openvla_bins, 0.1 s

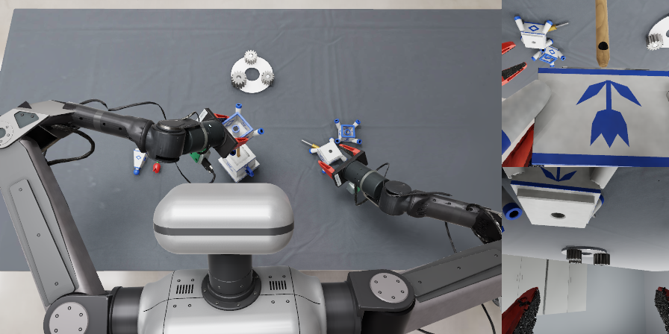R 229 -32 1098, -48 -44 76, -79 58 -17, 73. L -36 -89 921, 51 -18 84, -63 -74 22, 61. Camera 1142, 1 -31 -95

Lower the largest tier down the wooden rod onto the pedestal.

129 128 130 126 129 130 193 128 128 128 128 128 128 51
